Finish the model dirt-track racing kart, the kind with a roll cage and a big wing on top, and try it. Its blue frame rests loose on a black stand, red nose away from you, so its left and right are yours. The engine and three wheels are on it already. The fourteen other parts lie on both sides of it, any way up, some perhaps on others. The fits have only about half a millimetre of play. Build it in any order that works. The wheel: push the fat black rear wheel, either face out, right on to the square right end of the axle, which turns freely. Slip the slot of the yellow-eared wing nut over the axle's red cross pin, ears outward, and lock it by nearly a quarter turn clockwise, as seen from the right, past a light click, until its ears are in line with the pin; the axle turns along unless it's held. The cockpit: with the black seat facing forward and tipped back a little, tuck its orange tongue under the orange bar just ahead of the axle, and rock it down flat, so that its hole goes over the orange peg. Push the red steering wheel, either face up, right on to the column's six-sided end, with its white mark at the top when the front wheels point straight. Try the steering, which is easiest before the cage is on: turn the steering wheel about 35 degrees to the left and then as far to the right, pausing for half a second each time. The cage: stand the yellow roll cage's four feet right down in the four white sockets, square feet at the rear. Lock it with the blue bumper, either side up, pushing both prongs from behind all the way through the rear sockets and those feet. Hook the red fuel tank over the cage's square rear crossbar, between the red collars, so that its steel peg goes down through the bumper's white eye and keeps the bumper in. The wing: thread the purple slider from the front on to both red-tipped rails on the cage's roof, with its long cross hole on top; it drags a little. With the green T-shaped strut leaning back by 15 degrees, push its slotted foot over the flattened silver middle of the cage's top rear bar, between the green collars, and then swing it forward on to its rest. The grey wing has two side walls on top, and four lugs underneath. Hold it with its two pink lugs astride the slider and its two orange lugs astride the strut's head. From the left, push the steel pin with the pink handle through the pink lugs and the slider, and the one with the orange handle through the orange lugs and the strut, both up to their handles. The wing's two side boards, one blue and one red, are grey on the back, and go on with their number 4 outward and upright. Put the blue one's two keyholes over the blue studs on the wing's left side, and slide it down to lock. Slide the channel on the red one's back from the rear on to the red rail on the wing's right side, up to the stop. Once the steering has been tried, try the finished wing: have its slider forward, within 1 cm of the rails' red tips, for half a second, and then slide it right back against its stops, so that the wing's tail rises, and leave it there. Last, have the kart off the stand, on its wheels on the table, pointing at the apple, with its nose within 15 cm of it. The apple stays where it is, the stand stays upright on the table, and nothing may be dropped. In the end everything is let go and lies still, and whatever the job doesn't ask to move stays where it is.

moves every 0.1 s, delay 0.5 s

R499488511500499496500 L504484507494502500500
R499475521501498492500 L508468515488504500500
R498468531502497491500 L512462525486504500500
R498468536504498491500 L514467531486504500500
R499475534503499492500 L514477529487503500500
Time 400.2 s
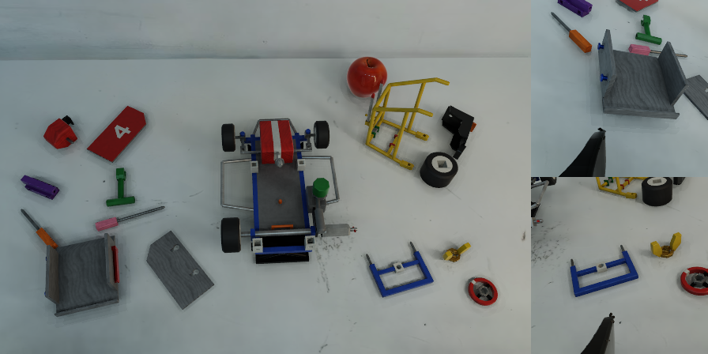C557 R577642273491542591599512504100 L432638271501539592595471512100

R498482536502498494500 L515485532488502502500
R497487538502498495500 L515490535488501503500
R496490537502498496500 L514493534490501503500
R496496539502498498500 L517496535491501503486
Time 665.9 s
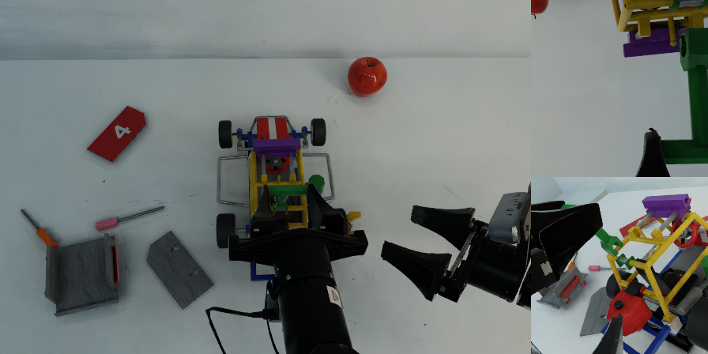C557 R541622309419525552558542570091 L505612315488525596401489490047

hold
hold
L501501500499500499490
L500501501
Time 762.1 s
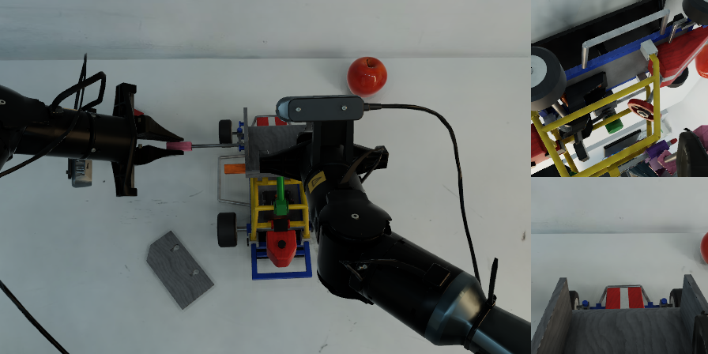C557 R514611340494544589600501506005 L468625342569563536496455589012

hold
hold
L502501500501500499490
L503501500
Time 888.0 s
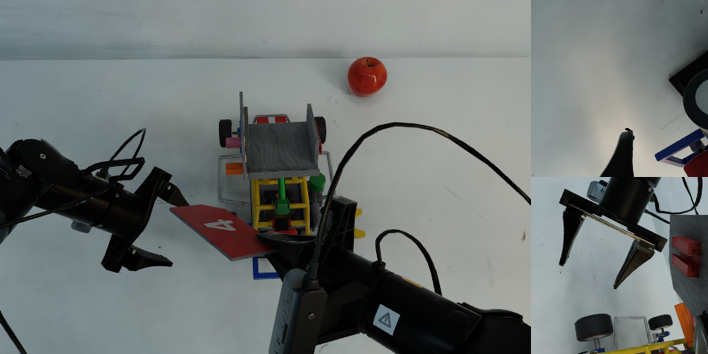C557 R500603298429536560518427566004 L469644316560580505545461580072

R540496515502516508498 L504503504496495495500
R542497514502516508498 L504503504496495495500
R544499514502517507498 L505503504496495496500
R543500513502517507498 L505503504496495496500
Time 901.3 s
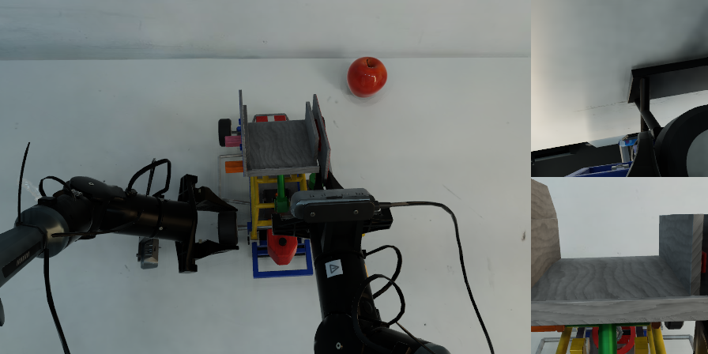C557 R518622330493514599600501507004 L486656324578560516493482598054

R500500500500500500511 L500500500500500500517
R500500500500500500506 L500500500500500500513
L500502501
R499498498 L499503501
R499498498 L499503501
R499498498 L499502501
R500498498 L499502501
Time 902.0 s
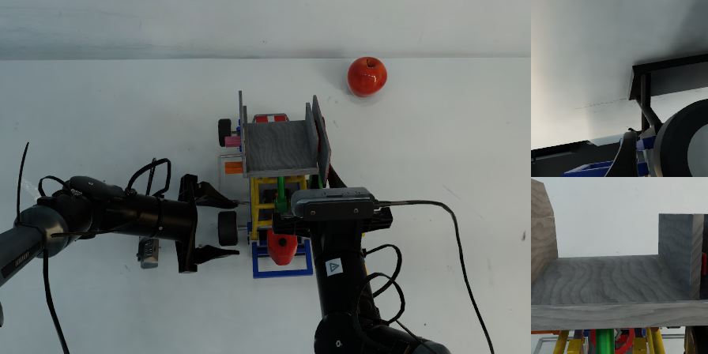C557 R518622331493514599600500507014 L487655324579560516494482598069

R500498499 L499502501
L499502501
L499502501
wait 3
R501499496 L492494499
R500500493 L483488497
R501500490 L482474493502503501500
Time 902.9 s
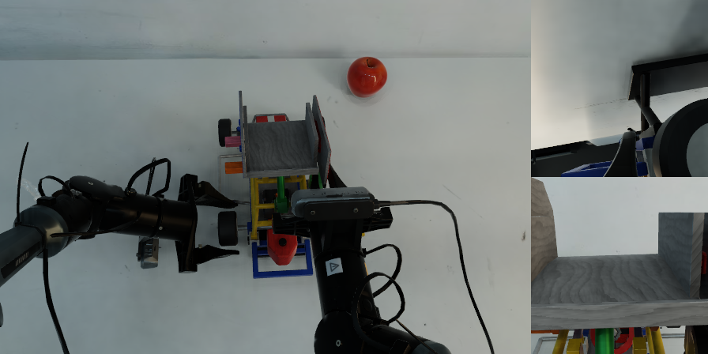C557 R518622331493514599600500507014 L486655324578560516493482598069

R501500488 L483463489503506502500
R502501489 L488462488503507503500
R503500485 L496468484505511506500
R504500481 L503474479506515509500
R511499479498500501500 L506482476507518512500
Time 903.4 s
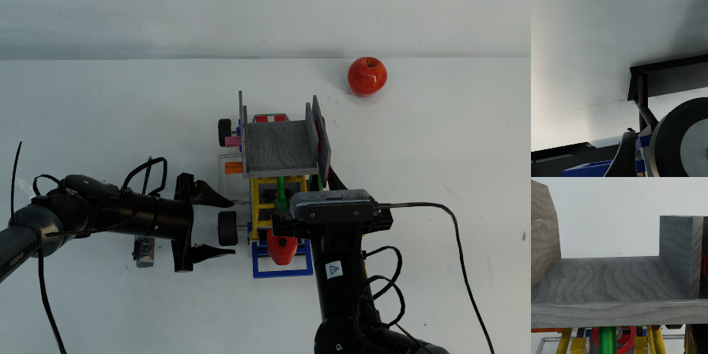C557 R518622329493513599600500508014 L484654324578561517494481598069

R518499479497500502500 L508488474507519514500
R522502485495500504500 L506493474507519515500
R522506491494499506500 L504496476507519515500
R516511498491498507500 L501499478507519515500
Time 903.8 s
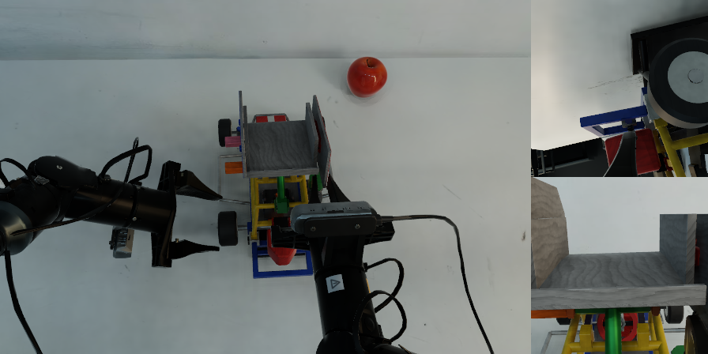C557 R518621325492513599600501508014 L481643320576564513503476597069

R511514504490497507500 L499500479508518515500
R504514508490496506500 L498501481508518515500
R501514509490496505500 L497501483508518515500
R499513510490495505500 L495501485508519515500
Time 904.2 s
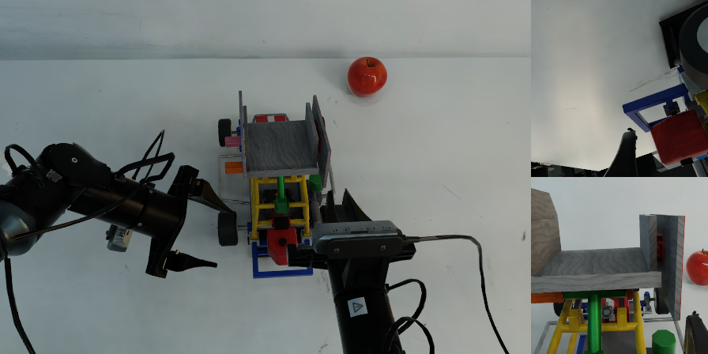C557 R523619319491515599600504508014 L483640313567574504527471592069

R497511511490495505500 L494501487509519515500
R496508512490495506500 L493501489510519515494
R495507513490495506500 L493500490510519515494
R496507513491495506500 L492500492510519515495
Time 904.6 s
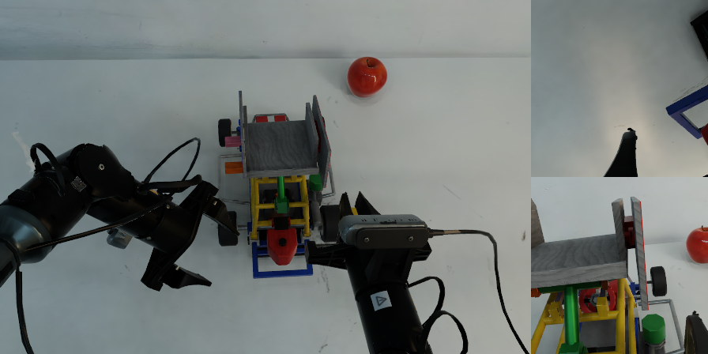C557 R527623320488525596599513509014 L483642306551586497553471580069

R496507513491495506500 L491499494509519515500
R496508512490495506500 L491498496510519515500
R496509512490495505500 L491497497510519515500
R497510512490495505500 L491495499510518515494
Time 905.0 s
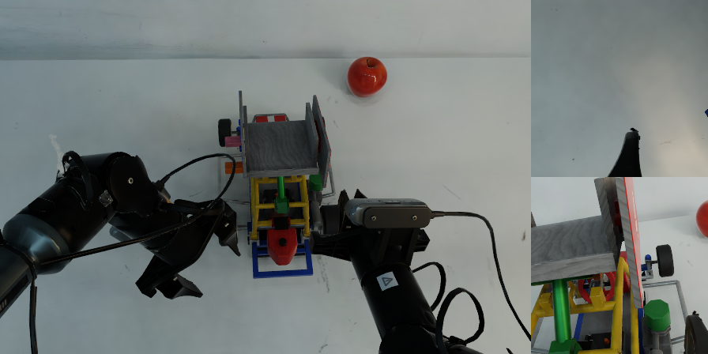C557 R527626323483533593598519511014 L482643302537593496570475567065

R498511512489495504500 L491495501510518515494
R498509508492496503500 L493495502507513510500
R498509507493496502500 L494494502507512509500
R500509507493496502500 L495493503507511509500
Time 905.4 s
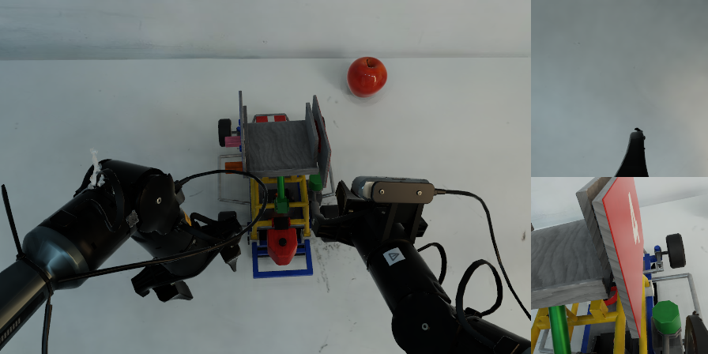C557 R527627327477540589595527513014 L480644300521598499586482548062

R500509508493497503500 L495493502507512509500
R501508507492497503500 L495492503508512510495
R501508507492496503500 L495491504508513511500
R501508507492496502500 L495492504507512510500
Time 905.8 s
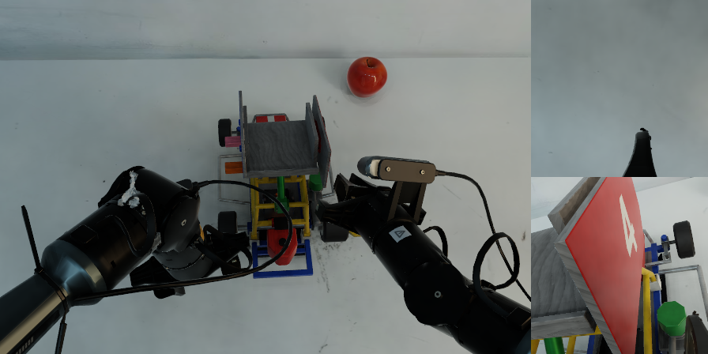C557 R526629331471546584593533514014 L478644300507600505595492530056

R501507504494497502500 L495493503505508507500
R500506502496498501500 L496494502503504503500
R499506501 L497495501
R499505501 L498496501
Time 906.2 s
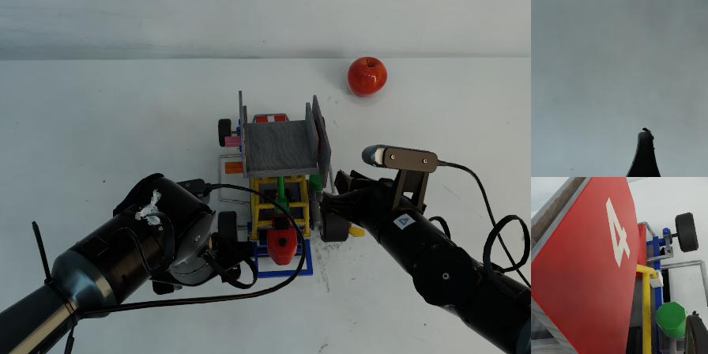C557 R527630333467550580592537514014 L478643301499599511598499518053

R499504501 L498497501
R500504501 L498497500
R500504501 L498497500
R500503501 L499498500
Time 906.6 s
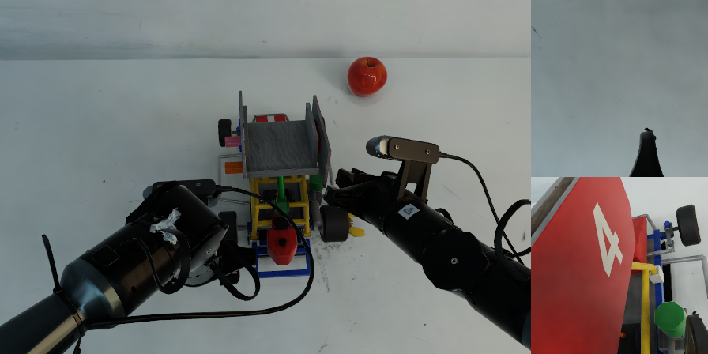C557 R527630334465553577591539514014 L477642302493598516599505510052

hold
hold
R502500503497499502500 L499497502503506505500
R504502506494497503500 L499494505507512510500
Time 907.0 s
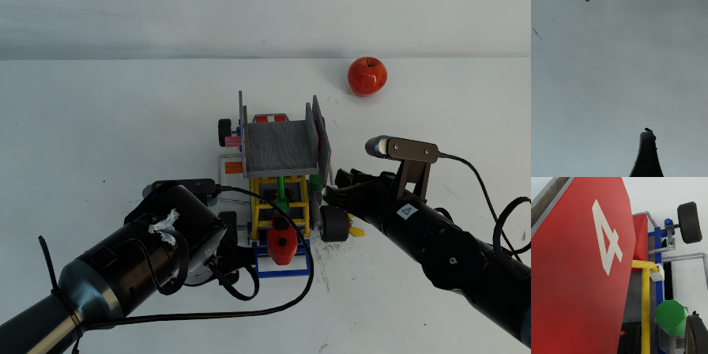C557 R527631334464554576591540514014 L477641302493598517599505509052

R506503507492496504504 L500492507509516513495
R507503507492495505500 L500490509510517514495
R507503506492495506500 L501488510511517514494
R507502505492495506500 L502487510511517514500
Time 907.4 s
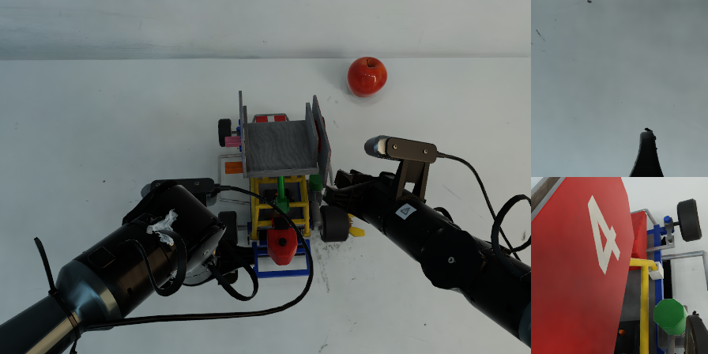C557 R527632334464555575591540514014 L476641302493598517599506508052

R508502504491495505500 L503487511511517514495
R509502503491495505500 L504486511511516514500
R510503502490495505500 L505486510511516514495
R510504501490495504500 L506485510511516515500
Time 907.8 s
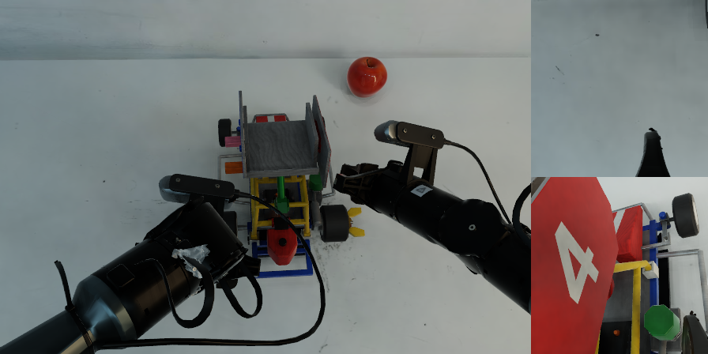C557 R530632337459560569588545514017 L477638304483594528598520492046

R511504500490495504500 L508485509511517515494
R511504500490495504500 L509485509511517515495
R511504500490495505505 L511485509511516515493
R510505500490495505505 L513485509511516515495
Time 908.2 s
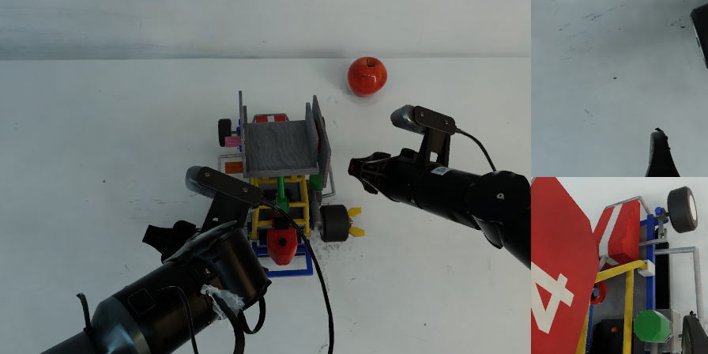C557 R533633339452563561585551513017 L478633307476587544590537476040

R509506501491495506500 L515485508511516515495
R507507502491496506500 L516486507511516516500
R502511505491496506500 L518487507511516516500
R496514508492496507500 L519487506511516516500
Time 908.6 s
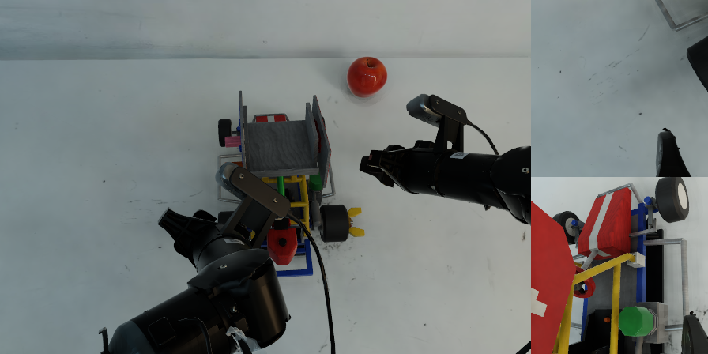C557 R538634341447567552582557511018 L482628310473576559577554465032

R488517510493496507500 L521487506512516516500
R483519511495497507500 L523488505512516516500
R479518512497498506500 L525489505512516516500
R477516511498499506500 L525491504511515515500
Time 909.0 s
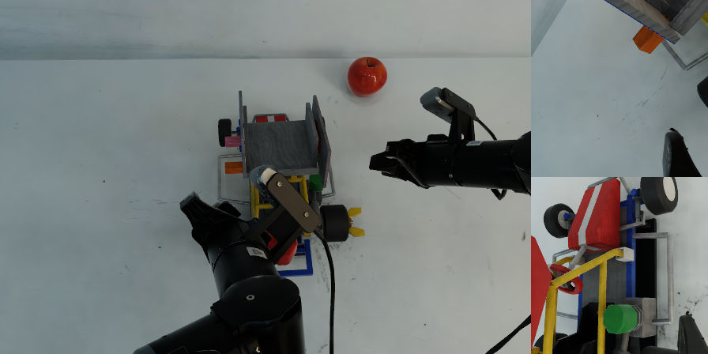C557 R541636342441568543578562509021 L487621313475563574560570461026

R481510507499499504500 L519495503507511511500
R483508506500500503500 L518499503506510511500
R485507506 L517501503506509511500
R486506507 L517502503506509511500
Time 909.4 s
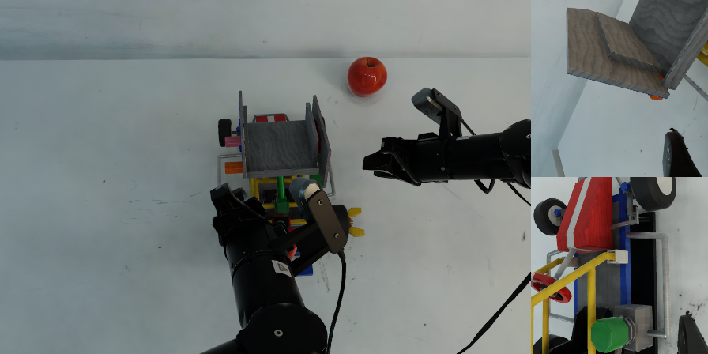C557 R540643346436568536574567506021 L493615314479548585540584462026

R489504505501500502500 L514503503505507508500
R491503504 L511505504504506507500
R491502504 L509508505503505507500
R491502503 L509510506502505508500
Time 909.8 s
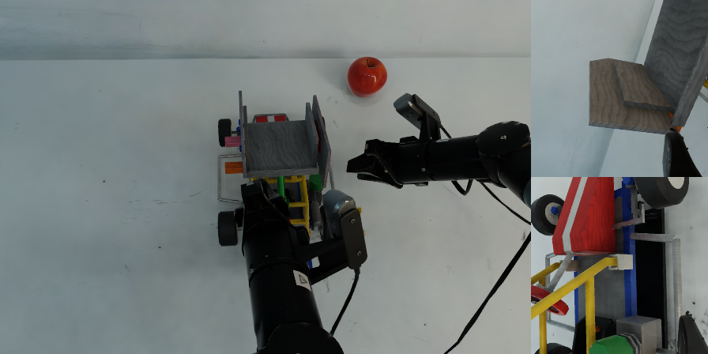C557 R535648348433567533572569504021 L499611316485537592524591467026

R491501503 L509510506502505508500
R491501503 L508510507503505508500
R493500503501500502500 L506509506502504506500
R494499502 L504509504501503504500
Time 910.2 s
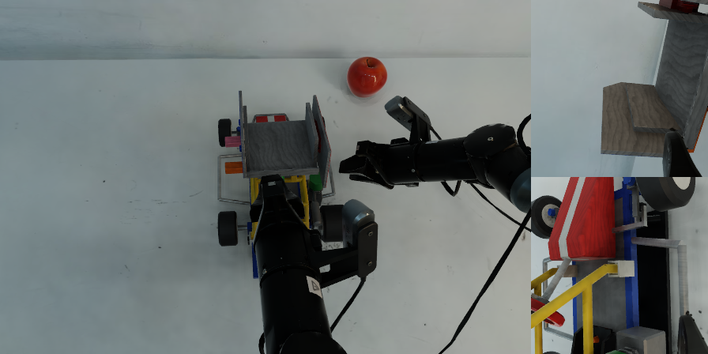C557 R532650349433567533571570504021 L502610317489530595513595471026

R495498502 L501508503
R496498501 L499507503
R496498501 L499507503
R496498501 L499507503
